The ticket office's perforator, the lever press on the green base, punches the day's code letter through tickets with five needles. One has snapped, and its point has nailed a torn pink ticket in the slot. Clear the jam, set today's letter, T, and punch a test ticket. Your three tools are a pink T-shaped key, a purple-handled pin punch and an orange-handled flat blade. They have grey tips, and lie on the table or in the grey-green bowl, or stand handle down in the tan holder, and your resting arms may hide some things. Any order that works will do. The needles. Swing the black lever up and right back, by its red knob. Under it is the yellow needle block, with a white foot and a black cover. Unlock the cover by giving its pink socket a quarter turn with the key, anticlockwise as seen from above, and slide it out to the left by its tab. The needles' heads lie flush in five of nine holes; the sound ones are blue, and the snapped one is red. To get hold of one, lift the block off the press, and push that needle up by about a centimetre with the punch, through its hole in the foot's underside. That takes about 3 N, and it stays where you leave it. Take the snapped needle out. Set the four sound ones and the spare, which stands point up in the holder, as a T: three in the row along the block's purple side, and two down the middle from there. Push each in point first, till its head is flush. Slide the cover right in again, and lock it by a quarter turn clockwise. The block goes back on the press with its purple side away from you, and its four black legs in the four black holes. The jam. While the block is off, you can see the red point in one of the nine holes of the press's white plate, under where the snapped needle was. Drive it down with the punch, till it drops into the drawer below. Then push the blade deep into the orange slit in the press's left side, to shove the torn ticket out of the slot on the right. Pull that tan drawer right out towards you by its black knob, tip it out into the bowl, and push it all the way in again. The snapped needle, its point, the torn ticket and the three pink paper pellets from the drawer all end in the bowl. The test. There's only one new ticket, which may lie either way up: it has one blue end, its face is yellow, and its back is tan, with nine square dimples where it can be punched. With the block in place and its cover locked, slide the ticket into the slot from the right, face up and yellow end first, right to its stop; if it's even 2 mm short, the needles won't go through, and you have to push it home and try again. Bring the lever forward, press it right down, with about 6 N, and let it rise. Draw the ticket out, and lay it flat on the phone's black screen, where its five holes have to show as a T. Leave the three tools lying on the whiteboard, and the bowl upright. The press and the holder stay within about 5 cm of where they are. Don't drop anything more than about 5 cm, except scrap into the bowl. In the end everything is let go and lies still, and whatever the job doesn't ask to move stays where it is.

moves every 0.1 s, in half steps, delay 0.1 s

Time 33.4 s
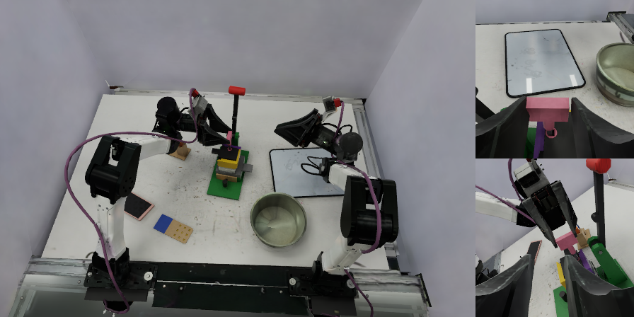C558 R529665383413478545529552580027 L492684388599496484484497401039

L500496493
L500500493
L501500494
L502498496
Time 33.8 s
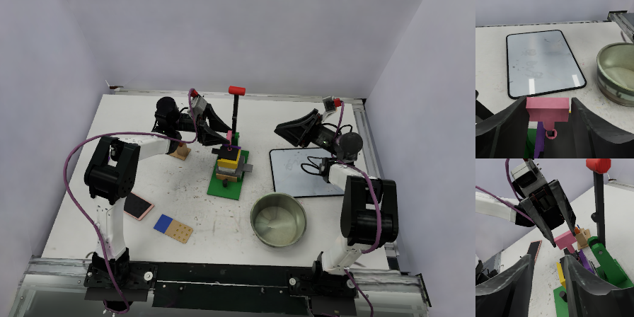C558 R529665383413478545529552580027 L492684388599496484484498401039

hold
hold
hold
L504486495496502501490
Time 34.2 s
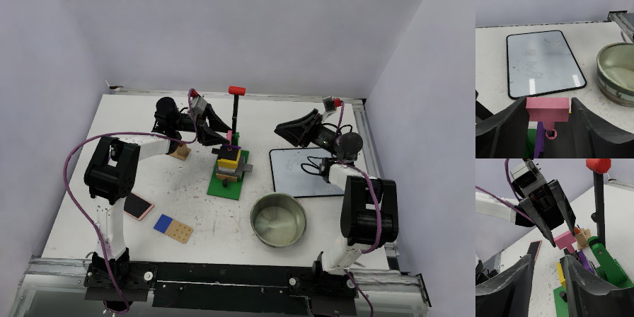C558 R529665383413478545529552580027 L492684388599496484484498401039

L509472492494504502490
L506474494
L503480498
L502492503
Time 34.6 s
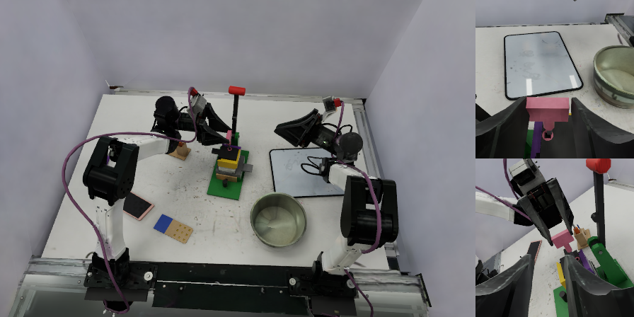C558 R529665383413478545529552580027 L492682387599496484484496401039

L500502507
L499504510
L501508509
L504514509
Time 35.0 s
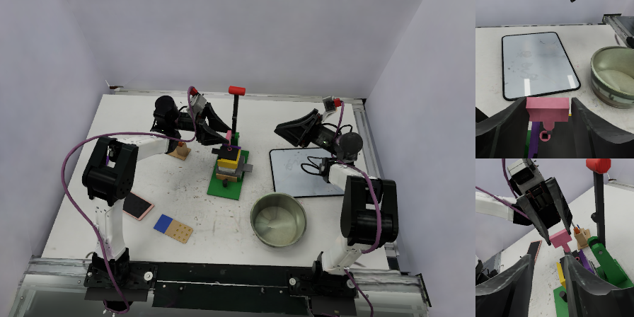C558 R529665383413478545529552580027 L492682387598496483483495402039

L504514509
L504514509
L504516509
L504516509
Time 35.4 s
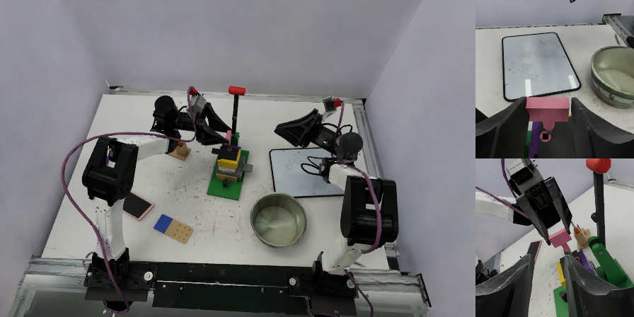C558 R529665383413478545529552580027 L492681386598495483482496402039

L504516509
L504516509
L504516509
L504516509
L503514508
L501508504
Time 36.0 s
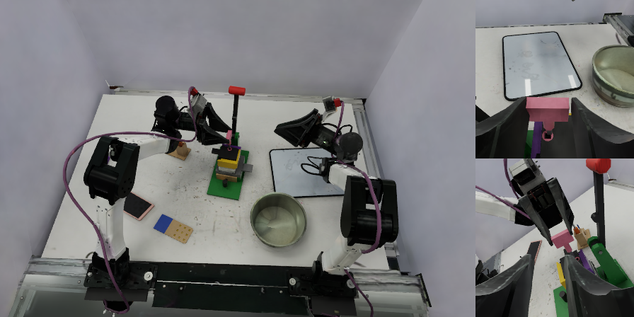C558 R529665383413478545529552580027 L492683388598496483482495402039

hold
hold
hold
hold
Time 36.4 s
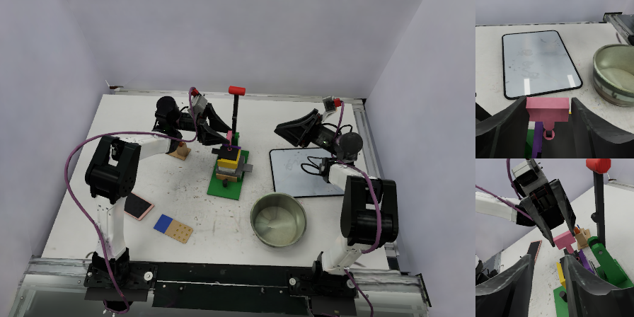C558 R529665383413478545529552580027 L492684388598496483482495402039

hold
L500504500
L500510500
L500512500
L501518502498500501490
L501524502
L501522502
L500518500
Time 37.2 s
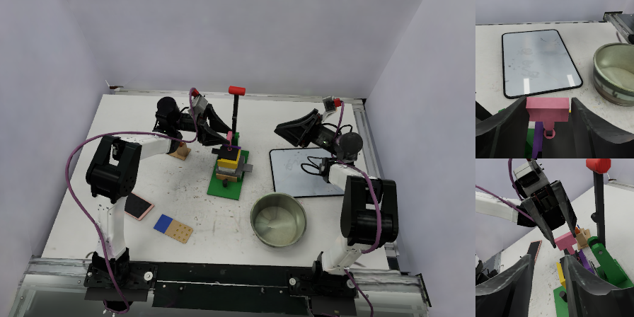C558 R529665383413478545529552580027 L492685388598496482482494402039

L500512500
L499510498
L500510500
L499510498
L499508498
L499508498
L499508498
L499508498
L500508500
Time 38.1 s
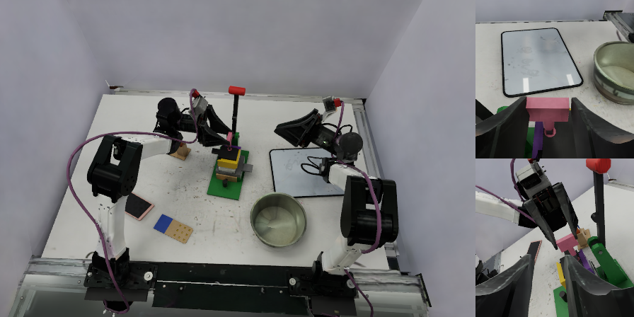C558 R529665383413478545529552580027 L492686388598496482482494402039

L500506500
L500506500
hold
hold
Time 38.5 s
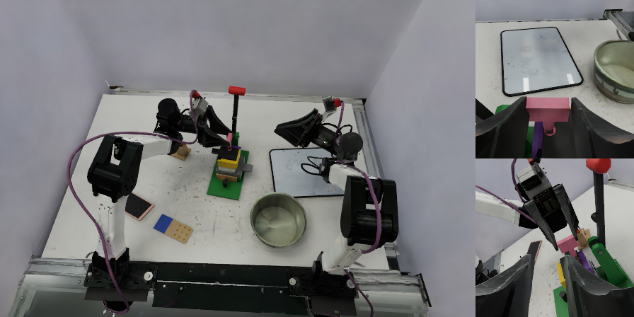C558 R529665383413478545529552580027 L492687388598496482482494402039

hold
hold
L500498500497498499508
hold
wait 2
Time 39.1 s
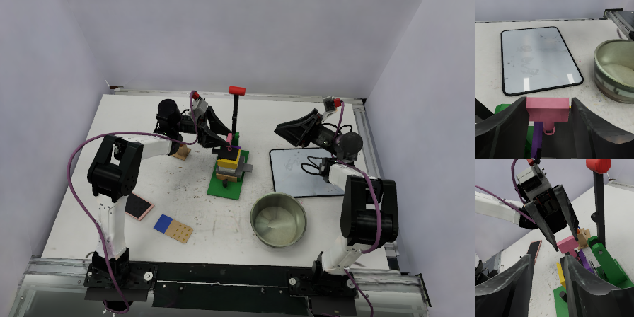C558 R529665383413478545529552580027 L492687388598496482482495402040

hold
L501500502497490502500
L501500502497482502500
L499500503497468502500
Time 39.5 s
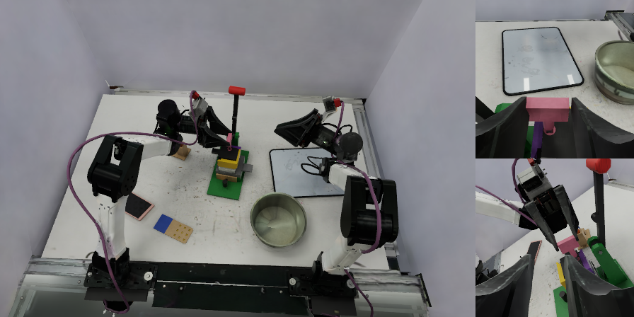C558 R529665383413478545529552580027 L492688388599496486486492401040

L497492502499458503500
L497490502502452503500
L498494504502450506500
L499500506497448507500
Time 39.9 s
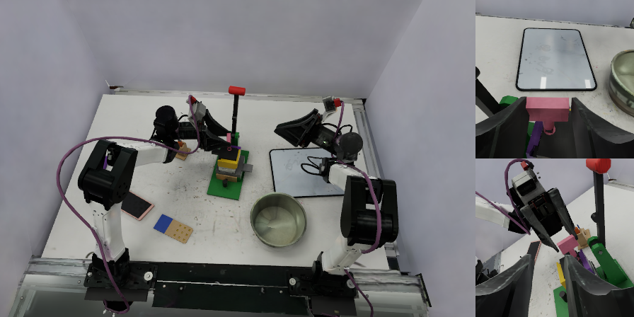C558 R529665383413478545529552580027 L492687388600496507507493400040

L500500507497446507500
L500502507497444507500
L500502507498444508500
L499502506498444508500
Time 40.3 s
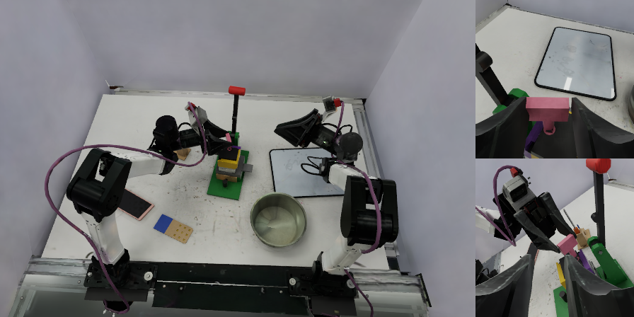C558 R529665383413478545529552580027 L492687389595498530530493405040

L497502507498444508500
L497502507498444508500
L496502505498444508500
L494502506498444508500
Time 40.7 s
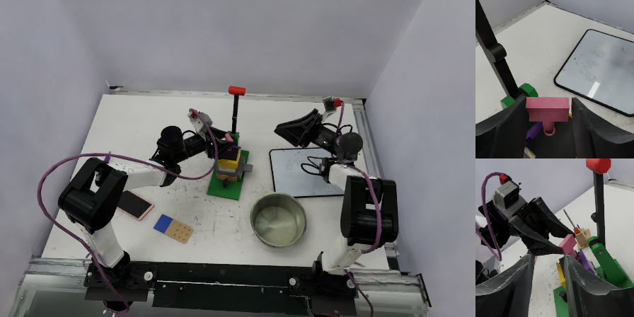C558 R529665383413478545529552580027 L493687389582500557557495418040

L493504504498444508500
L492504503497444507500
L491504501498444508500
L488504500498444508500
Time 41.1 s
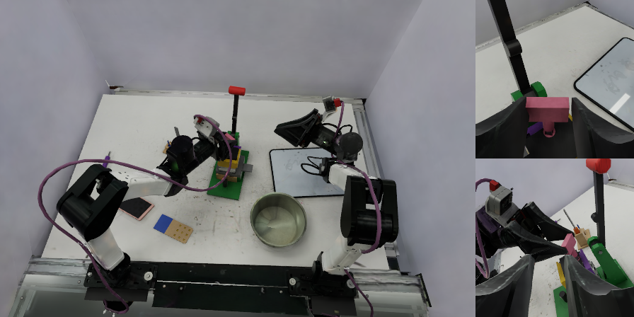C558 R529665383413478545529552580027 L493687390564501577577496436040

L490504499498446508500
L490504499497446509500
L491502501497446509500
L492502505497444509500
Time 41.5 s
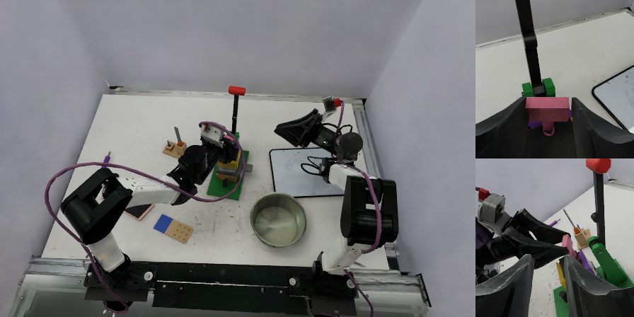C558 R529665383413478545529552580027 L492687390545502590590498456040

L493502507498444508500
L493502507498444508500
L493500507498444508500
L492500505498444508500
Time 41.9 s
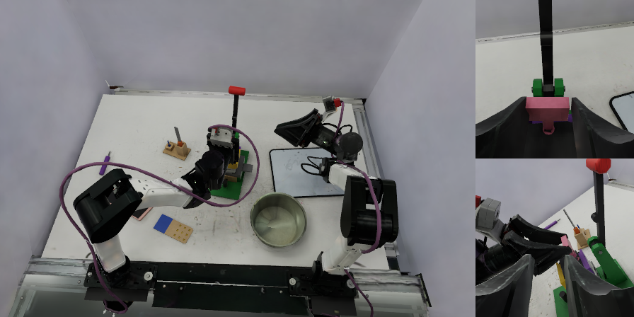C558 R529665383413478545529552580027 L492687390519502598598500481040

L493500504498444508500
L492502503497460507500
L494502502496476505500
L494502502496490505500
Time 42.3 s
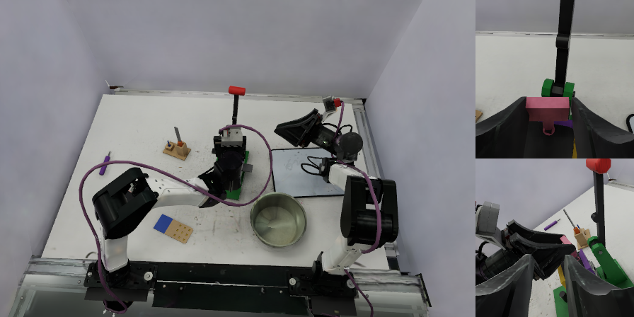C558 R529665383413478545529552580027 L492687390494502600600501506040

L498500501496496505500
L498500501497498507500
L501500502497498507500
L499500503497504507500
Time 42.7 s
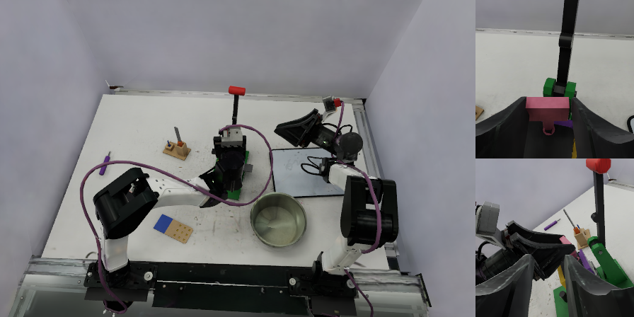C558 R529665383413478545529552580027 L492687390493503600600501507040

L499500503498510504500
L500500500499522503500
L503500498498532501500
L503500498500542500500
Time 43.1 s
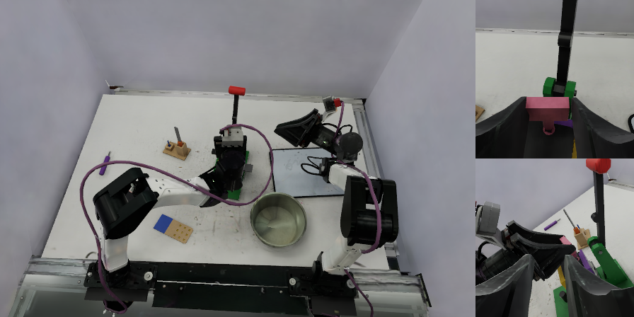C558 R529665383413478545529552580027 L492688390497504600600502503040

L503494498500546500500
L503494498502536499523
L505496497501526502523
L505494497503518501518
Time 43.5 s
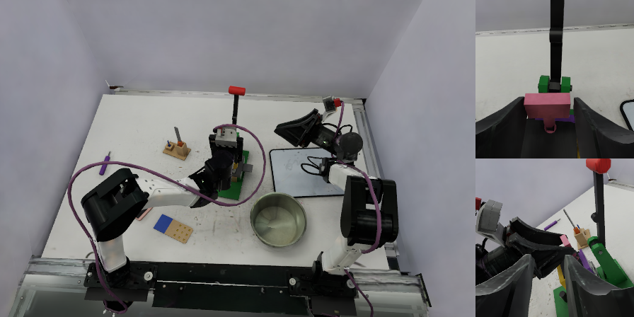C558 R529665383413478545529552580027 L491690390511506599599503489061

L508480497505514497500
L503476498507510496500
L500476500507508496500
L497474499506506494500
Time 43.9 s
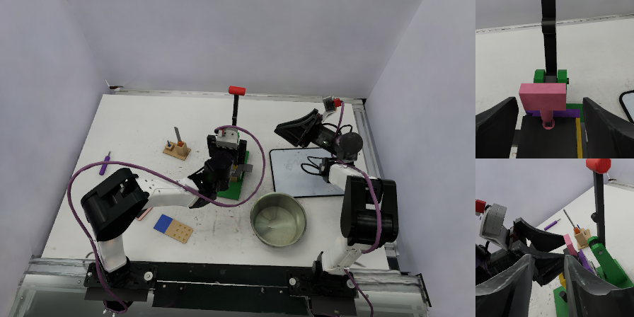C558 R529665383413478545529552580027 L493692390515508599599505484062

L494458476507504493500
L490446449506502491500
L486444428504506495500
L488450419502512499500
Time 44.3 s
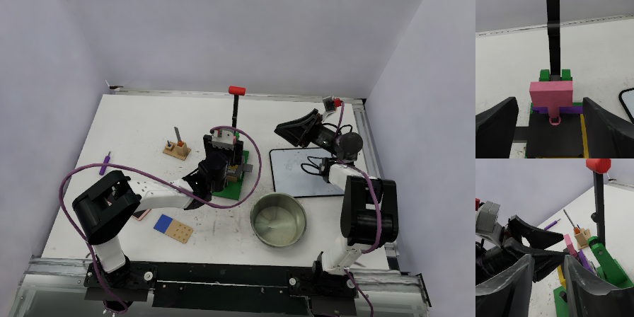C558 R529665383413478545529552580027 L490685386518504598598502482062

L490480442493524507500
L489508469488534515500
L497530492484544523500
L496546505482550527500
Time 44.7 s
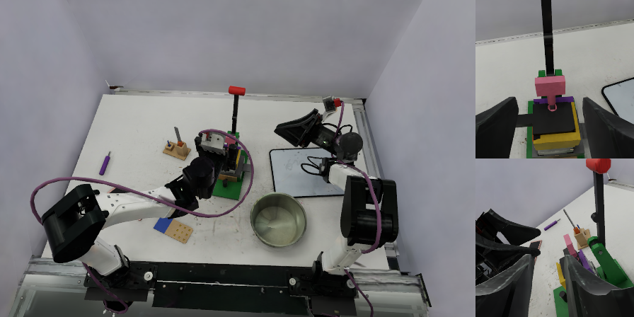C558 R529665383413478545529552580027 L488678378528504596596501472062

L501548504482554527500
L506544498480558525500
L510538493481560522500
L512534492483560521500
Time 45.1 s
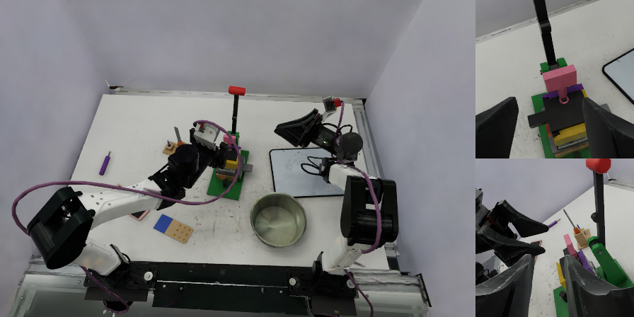C558 R529665383413478545529552580027 L484683382549516586586508449062

L513528494482560519478
L516518495483562518478
L518506498485562514484
L516506499485562514500
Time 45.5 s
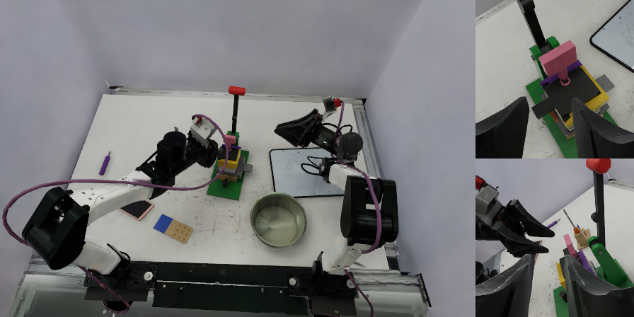C558 R529665383413478545529552580027 L481687382565526572572510431041

L515520497484562515500
L512534497482562519500
L510538493480562520500
L507536493479562519500
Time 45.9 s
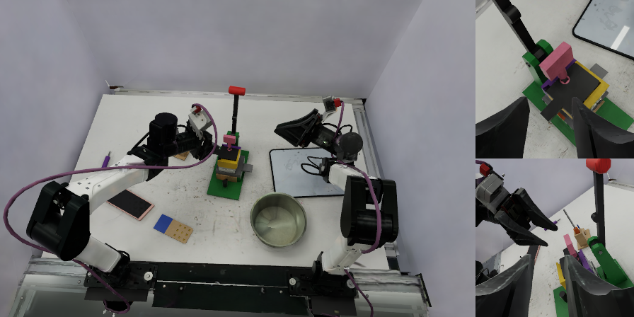C558 R529665383413478545529552580027 L480686385579533552552511415041

L504534492479562519500
L501536490479560519500
L497540485476560518500
L495542482474560519500
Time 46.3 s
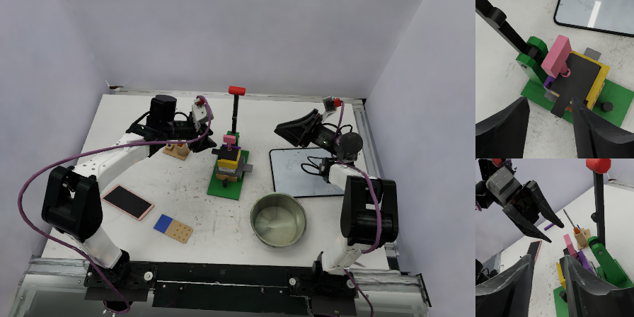C558 R529665383413478545529552580027 L479687388586543527525510404041

L496538476476546514500
L493538471476544514500
L491540465473542513500
L495528474476538511500
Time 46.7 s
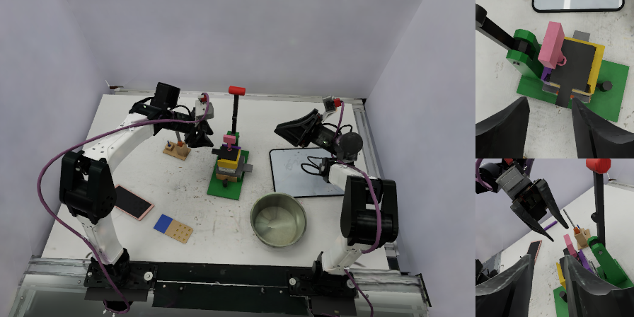C558 R529665383413478545529552580027 L478689389586551507504507400041

L492532477476540511500
L487536470472542511500
L489530472473538510500
L490528463473528506500
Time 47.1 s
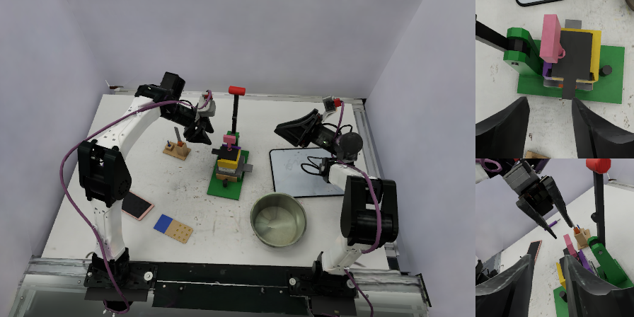C558 R529665383413478545529552580027 L477690392583555494489506401041

L490526452472516504500
L496514457475510502500
L502508470480506499500
L506506480483504497500
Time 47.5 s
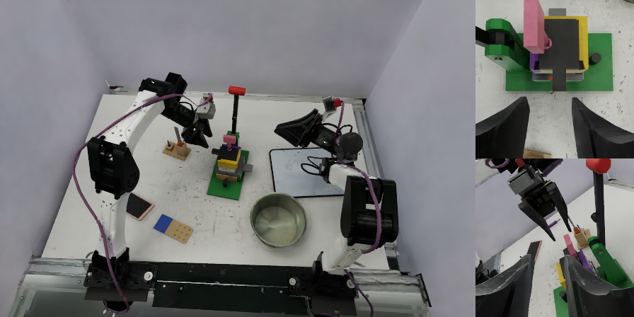C558 R529665383413478545529552580027 L475692389580558484481500402041

L507512481483502497500
L506512484484502498500
L505508489487500499500
L503502493493500500500
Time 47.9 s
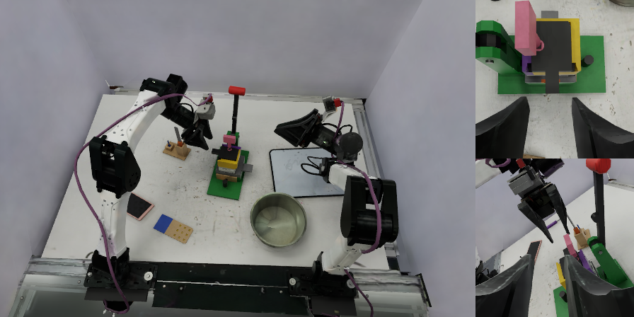C558 R529665383413478545529552580027 L476693387580557481480495402041

L502498496
L501496497
L503496501
L501496502
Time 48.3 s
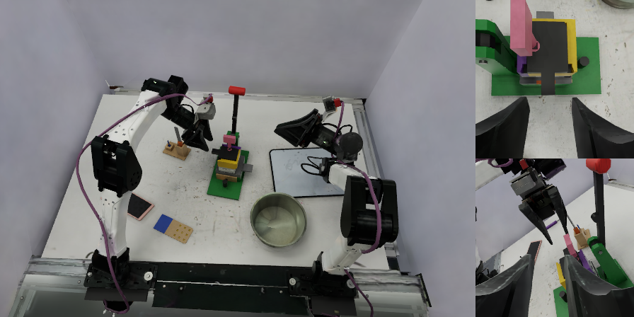C558 R529665383413478545529552580027 L476694387580556479480492402041

L501496502
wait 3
L512514497506500498500
L522524493511498498500
L525534491512498497500
L523514495515498497500
L524496503519498497500
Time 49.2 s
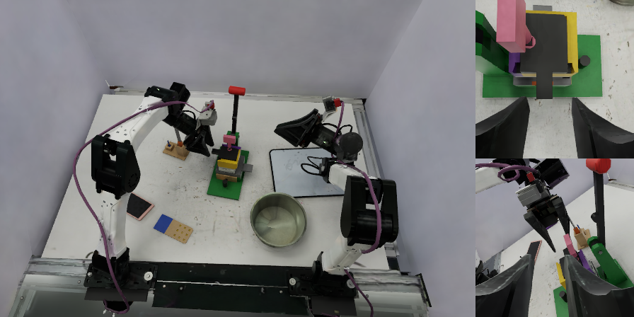C558 R529665383413478545529552580027 L477700385580556479481491402041

L519492507518498498500
L514500503513498498500
L512504500510498501500
L509508496508498502500
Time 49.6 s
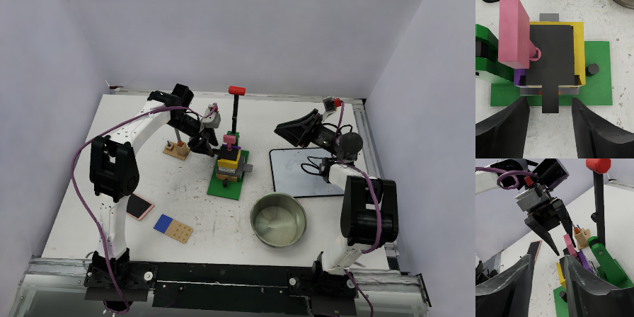C558 R529665383413478545529552580027 L480702386582555482481497402041

L509506496508498502500
L508504497508498502500
L505498497508498502500
L502494496507498503500
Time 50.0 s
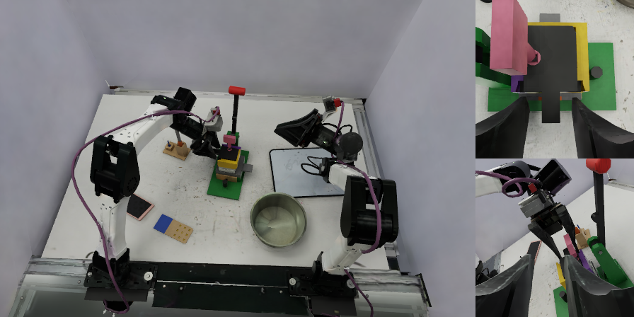C558 R529665383413478545529552580027 L482705386582554483481497402041

L499492496507498503500
L498490497507498503500
L497490495507498503500
L497490495507498503500
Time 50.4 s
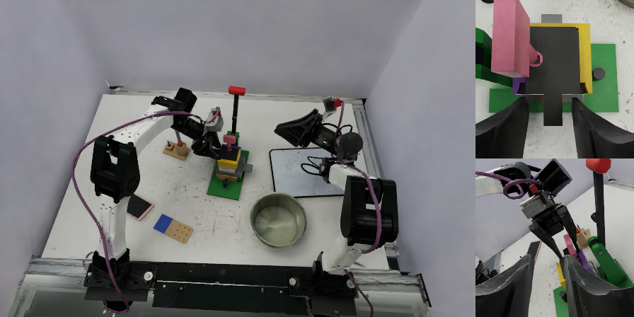C558 R529665383413478545529552580027 L482705386582554483481498402041

L497490495505500504500
L500492500
hold
L499506503
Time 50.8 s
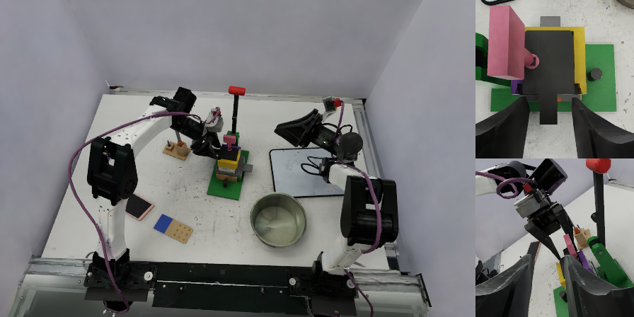C558 R529665383413478545529552580027 L482703385582555485481500402041

L498504501
hold
L498502501500500500460
L500502500500500500460
